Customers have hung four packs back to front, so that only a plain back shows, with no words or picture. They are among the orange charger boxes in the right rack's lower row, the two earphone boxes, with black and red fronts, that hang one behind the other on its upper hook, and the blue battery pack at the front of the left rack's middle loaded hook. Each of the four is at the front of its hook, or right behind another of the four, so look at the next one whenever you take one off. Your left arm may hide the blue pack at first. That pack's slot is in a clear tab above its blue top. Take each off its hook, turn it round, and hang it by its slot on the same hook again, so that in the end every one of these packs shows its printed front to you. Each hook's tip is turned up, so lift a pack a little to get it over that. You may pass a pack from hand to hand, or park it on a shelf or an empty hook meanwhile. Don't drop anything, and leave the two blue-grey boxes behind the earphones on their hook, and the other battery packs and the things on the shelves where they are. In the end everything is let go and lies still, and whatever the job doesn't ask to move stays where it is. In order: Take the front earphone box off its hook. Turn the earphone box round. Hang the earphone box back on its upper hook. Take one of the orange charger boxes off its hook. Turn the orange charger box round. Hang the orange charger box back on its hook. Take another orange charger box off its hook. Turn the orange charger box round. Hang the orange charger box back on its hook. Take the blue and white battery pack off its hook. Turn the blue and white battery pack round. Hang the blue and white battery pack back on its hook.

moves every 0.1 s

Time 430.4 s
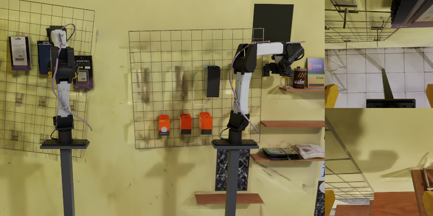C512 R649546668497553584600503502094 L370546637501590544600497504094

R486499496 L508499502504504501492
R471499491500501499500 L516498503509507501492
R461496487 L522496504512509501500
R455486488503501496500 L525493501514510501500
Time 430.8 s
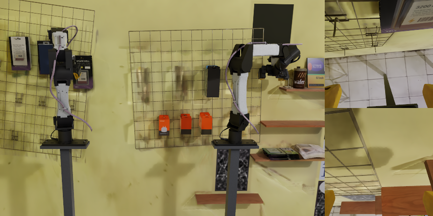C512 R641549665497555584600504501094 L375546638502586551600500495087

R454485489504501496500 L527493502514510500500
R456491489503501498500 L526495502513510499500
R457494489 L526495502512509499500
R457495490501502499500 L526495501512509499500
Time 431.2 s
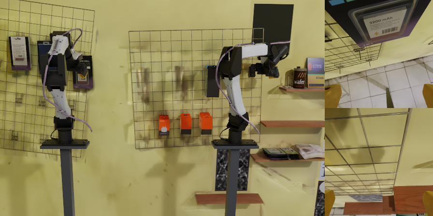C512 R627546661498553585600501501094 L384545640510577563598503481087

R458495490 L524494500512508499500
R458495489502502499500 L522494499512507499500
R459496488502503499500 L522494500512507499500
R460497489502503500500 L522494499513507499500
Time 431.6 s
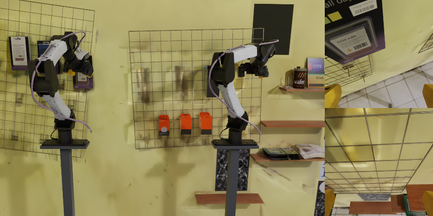C512 R612545657499552586600499502094 L393542639520566572595506468087

R461497489502503500500 L522495499512506499500
R462498489502504500500 L521495498512506499500
R464499489502504501500 L519494499512505499500
R466498489502506501500 L523493499515506499500
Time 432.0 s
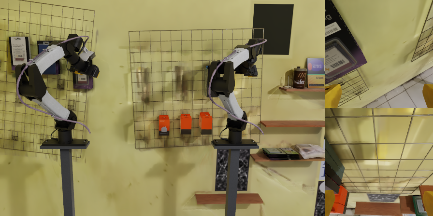C512 R596544653497549587600497505094 L403541639530555577589511457087

R467497489502506501500 L528491498517508499500
R473500490502508502500 L530491496518508499500
R481500491502510501500 L528491497519507499500
R488499492502512501500 L528490496519507498500
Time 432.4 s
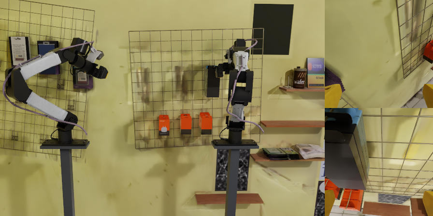C512 R581544650492548587599497511094 L418538637546538580581519445087

R492498493503513501500 L528490496519507499500
R496497494504513501500 L529490495520508500500
R497496495504513501500 L531491494521508501500
R497495495505513501500 L532492492521509501500
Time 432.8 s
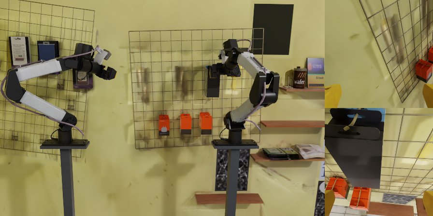C512 R573544648492548587599497511094 L431534635559516579574528439087

R495495495505513501500 L533493491521509502500
R503495498505513501500 L520498494514505504500
R502494500506513502500 L524500494514506505500
R495493499507511502500 L530496492516508502500
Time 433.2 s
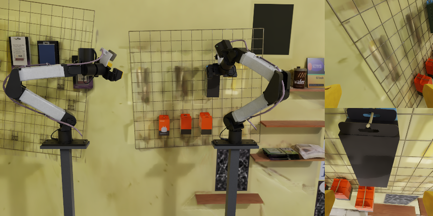C512 R568545646494546589600496509094 L441531633566500575570537439087

R494494499506509502500 L526497492513507503500
R494492502510509503500 L529502490514508505500
R491490502514507505500 L534497487517510502500
R493492501512506504500 L529498488514509502500
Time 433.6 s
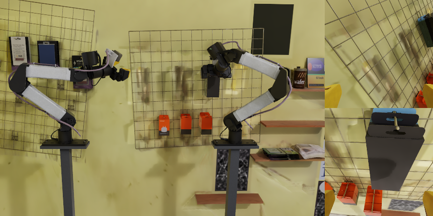C512 R562544646492540592600497510094 L450529630570488570566546441087

R502494510508507503500 L533502486515510505500
R507493519506507502500 L537497484517511502500
R506497516503505499500 L531496484515510502500
R502502508500500496500 L534502483516510504500
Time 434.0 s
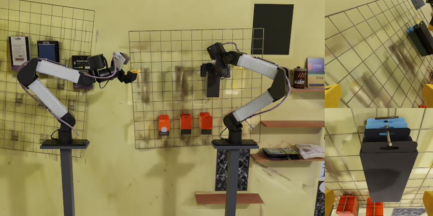C512 R562542650497534594600501502094 L461528628576479562561555443087

R498503503500498497500 L537499481518511503500
R499501502 L531496483516510502500
L534498481517511503500
L536491479519512499500
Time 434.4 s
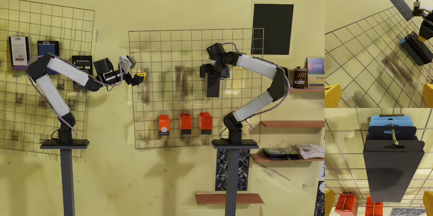C512 R562543650496534594600499504094 L471529624581470551557564448087

R502499501 L532492481516510500500
L535490480518510501500
L537478478521511496500
R501498499 L531476480518510495500
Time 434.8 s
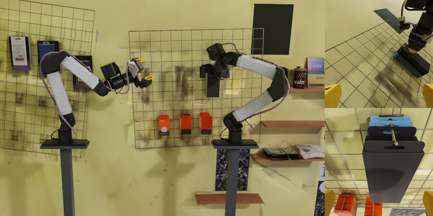C512 R562543651497534594600499504094 L482530620585464539551573455087

R501498499 L532482479518510498500
L530481480518509497500
L530478480518509495500
L522483484513507496500
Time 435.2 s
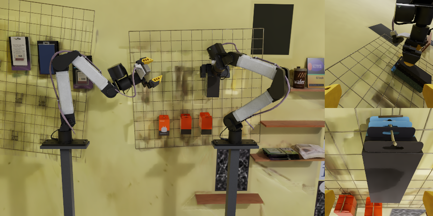C512 R562543651496534594600499504094 L491529616587459527548580463087

L518484485511507497500
L516482486511506496500
L516481487510506495500
L515484488509505496500
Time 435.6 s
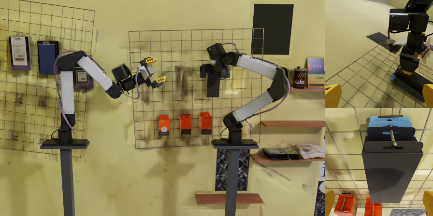C512 R562543651496534594600499504094 L496529614588458519546583468087

L513485489508505496500
L511484490508504496500
L511484490507504496500
L510484490507504496500
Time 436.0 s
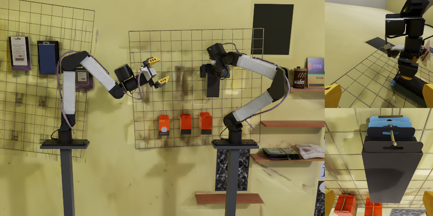C512 R562543651497534594600499504094 L499529613589457515545585472087

L509484491506504496500
L506485492504504496500
L504485493503503495500
L503485494502502495500
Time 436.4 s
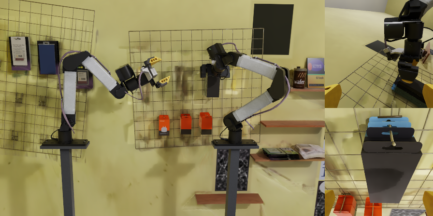C512 R562543651497534594600499504094 L500528612589456512545585474087

L503486495502502496500
L503486495502502496500
L502488496501502497500
L501494497
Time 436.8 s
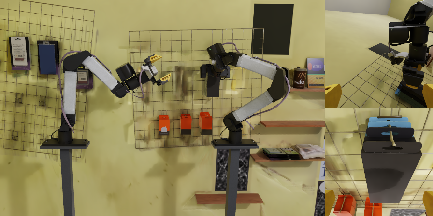C512 R562543651497534594600499504094 L501525611588453510548584474087

L501498499
hold
hold
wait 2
R503500510
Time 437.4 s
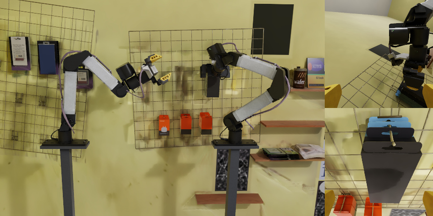C512 R562542651497533594600499503094 L501525610588453510548584474087

R506500518
R503502517
R496509515496494496500
R492511515496493496500
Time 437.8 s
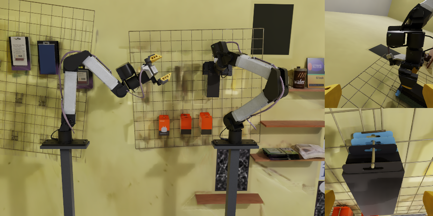C512 R567540656501531595600502498094 L501525610588453510548584474087

R492512516496493496500
R492512514496493497500
R493513512496494497500
R491509512496494497494
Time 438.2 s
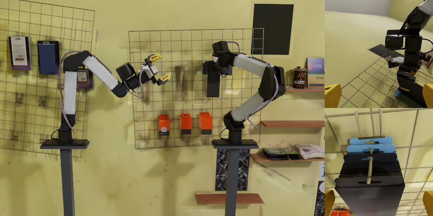C512 R567540660500531595600502499092 L501525610588453510548584474087

R491505512496495497494
R491504510497495498500
R493499506499495499500
R494495503501496500500
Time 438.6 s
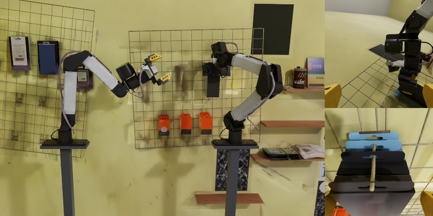C512 R566542662500535594600499501088 L501525610588453510548584474087

R494495502501496500500
R495495502501497500500
R495495502501497500500
R496496502
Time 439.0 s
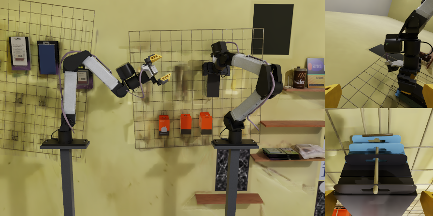C512 R565541662498534594600500502088 L501525610588453510548584474087

R497498502
R498500501
hold
hold
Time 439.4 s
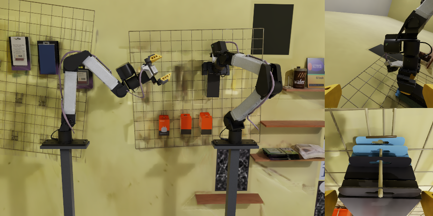C512 R565541662497534594600499504088 L501525610588453510548584474087

R500499500500500501466
R500499500500500501466
R500500500500500500484
R501500500500501500490
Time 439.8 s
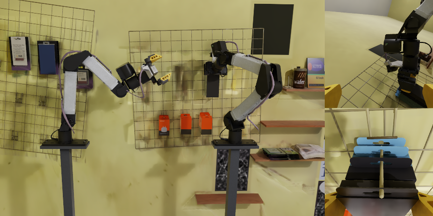C512 R564541662496534594600499504065 L501525610588453510548584474087

R501500500500501500490
R501500500500501500490
R501496500
R501491500
R501492500
R502495499
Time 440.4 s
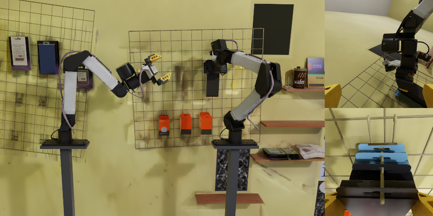C512 R564539663496534594600500504065 L501525610588453510548584474087

R502499499
R502499499
R502499499
R502499499
R502499499
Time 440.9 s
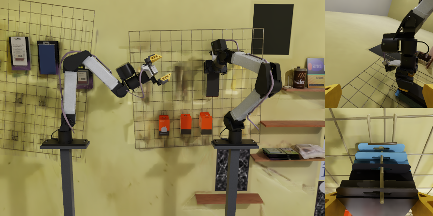C512 R564539663496535594600499504065 L501525610588453510548584474087

hold
hold
R501498497
R501497494
R501497494
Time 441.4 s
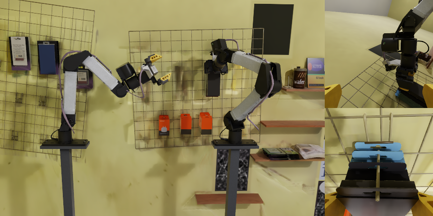C512 R565539662498535594600498503065 L501525610588453510548584474087

R500498493
R498499492
R498499490
R498499489
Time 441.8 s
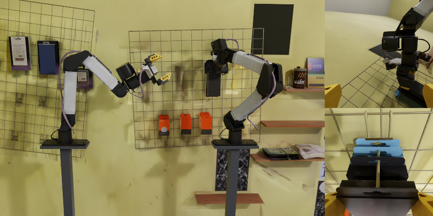C512 R565539660498535593600497503065 L501525610588453510548584474087

R499498489
R500498492
R500497495
R499497497
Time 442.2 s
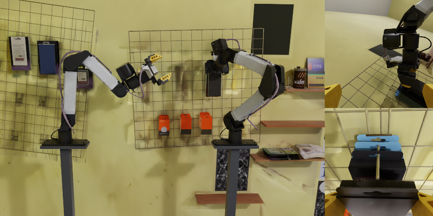C512 R566539658498535594600498503065 L501525610588453510548584474087

R499497498
R499497498
R499497498
R499497498
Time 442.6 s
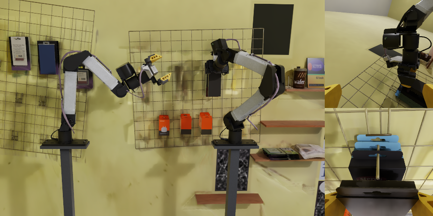C512 R566539657499535594600498502065 L501525610588453510548584474087

R499498499
hold
R499498485
R500497470
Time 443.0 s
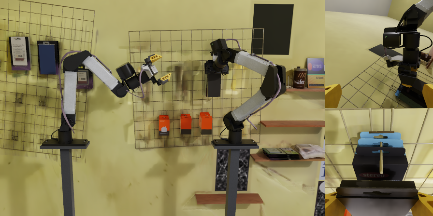C512 R564539654496536593600497506065 L501525610588453510548584474087

R502496475
R507492486506501508490
R506495491507497512490
R499498488508491514490
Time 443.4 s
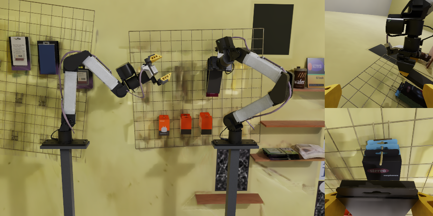C512 R566532647488525596599511509065 L501525610588453510548584474087

R490506487506486511490
R482509489505483509490
R478508489505482508490
R475504489506481508490
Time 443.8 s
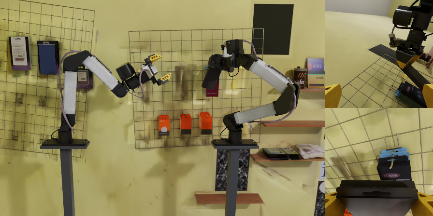C512 R564527642473509596593527524065 L501525610588453510548584474087

R473503488507480507490
R471502488507479507490
R470502487507479506490
R469500487508478506490
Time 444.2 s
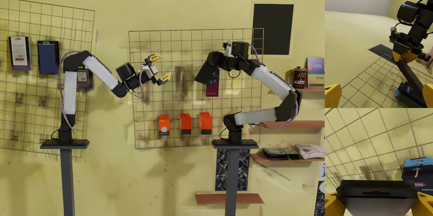C512 R559521638457492590583536543065 L501525610588453510548584474087

R468500487508478506490
R468499486508477506490
R466500485507476506490
R467499484507476506490
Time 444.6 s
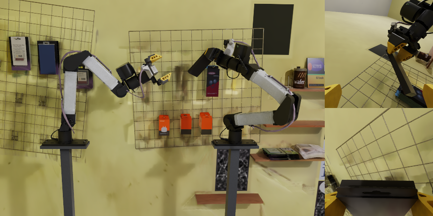C512 R552514633443473578568538563065 L501525610588453510548584474087

R468499484506475506490
R470499484506476505490
R471500484506475505490
R471501484505474504490
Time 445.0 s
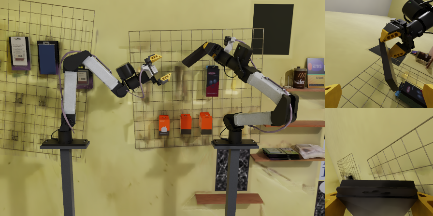C512 R547505626434454559548535581065 L501525610588453510548584474087

R473503486504475503490
R473504487502474502490
R473506490501474501490
R476507492500474501490
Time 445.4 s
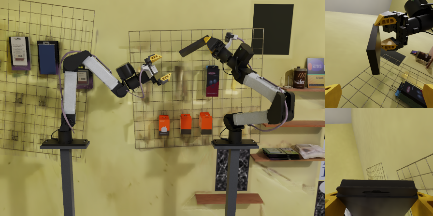C512 R544496616429439534523526594065 L501525610588453510548584474087

R479508493499475501490
R481516502495482497490
R482522511492489494490
R485523516492495493490
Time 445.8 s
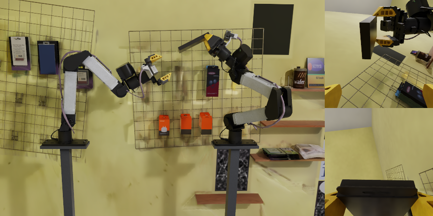C512 R542493611427435520505523597065 L501525610588453510548584474087

R488521516493498494490
R489520516494499494490
R489520516495500494490
R491516514496500495490
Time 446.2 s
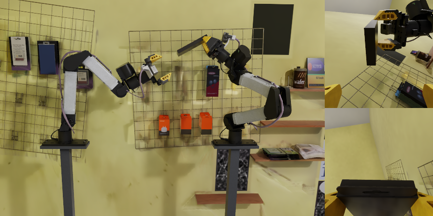C512 R540497614424439521505527596065 L501525610588453510548584474087

R495510508498500497490
R498504503
hold
hold
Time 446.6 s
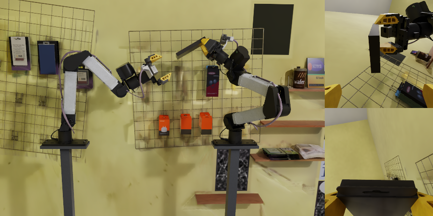C512 R539499615423440522505528596065 L501525610588453510548584474087

hold
L509491500
L518482500
L524473499500499498500
L526473497
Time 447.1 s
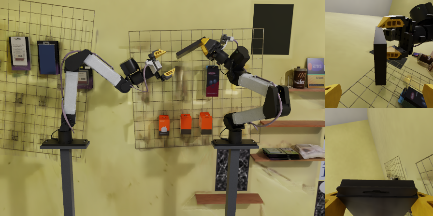C512 R539499615423440521505528596065 L507518610588453509548584474087

L531477500
L535480504
L529486505500498499470
L521492504499498499470
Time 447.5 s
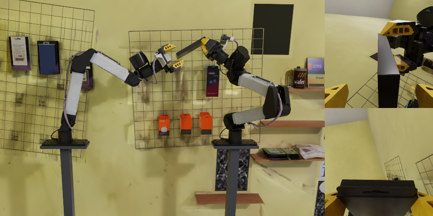C512 R539499615423440521505528596065 L517511611587452508548584474065

L512498502499498500467
L507500501499498500481
L504502501499498500491
L503503501
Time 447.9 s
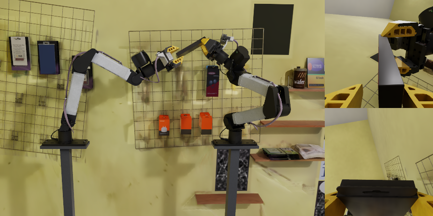C512 R539499615423440522505528596065 L518510611587452508549583474039

L504504501
L504504501
L503503501500498500468
L501501501500498500468
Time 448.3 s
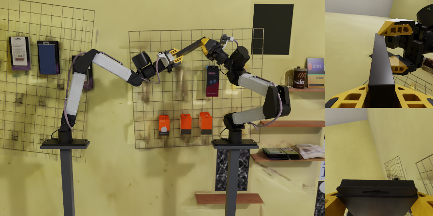C512 R539499615423440521505528596065 L519511611587452509549583474017

L500499501500499500487
hold
hold
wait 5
R500500500500500500530
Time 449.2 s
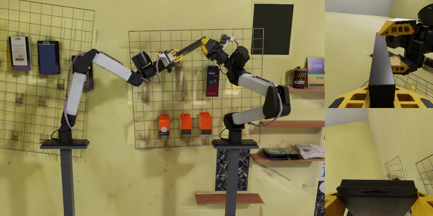C512 R539499615423440522505528596070 L519511611587452510549583474012

R500500500500500500530
R500500500500500500517
L498498499
L498498499
L498498499
R506509497 L498498499
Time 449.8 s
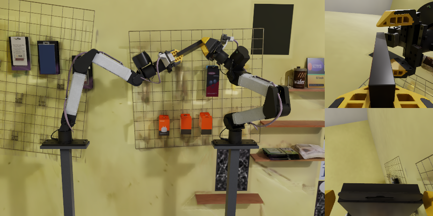C512 R539499616423440522506528596093 L519511612588453510548584474012

R510517495 L498499499
R509517492 L498499499
R507516487498495499500 L499499499488508498490
R506515487498494499500 L499500500479513497490
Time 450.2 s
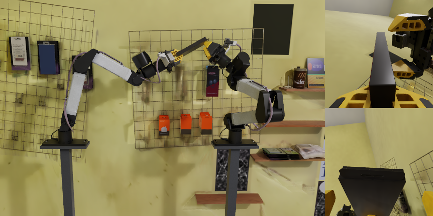C512 R543503616425438524510526596093 L519511612587452510549582469011

R505515488498494498500 L499500500473517497500
R503515490496493498500 L500501500473517497500
R500514492494493497500 L500501500477514498500
R498510493494493498500 L500501499465521497504
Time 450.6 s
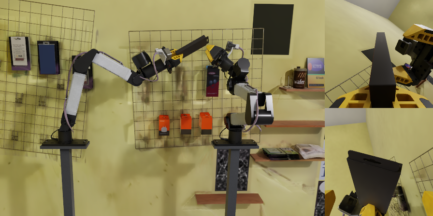C512 R545507615425438524509526596093 L519510612587452510545569444011

R498505492496494498500 L500501500452529495500
R498503492499496499500 L500501500441536494500
R498503494499497499500 L500501500435539494500
R498503495499497499500 L500501500432541493500
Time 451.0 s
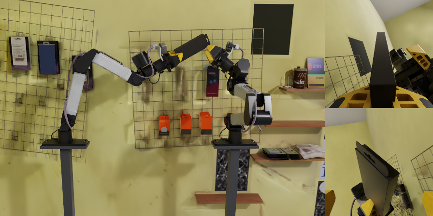C512 R545507614424439523507528596093 L519510612587451509524525406011

R499502495 L500501500431542493500
R499502497 L500501500430542493500
R499501497 L500501500430542493500
R498498499 L500501500430542493500
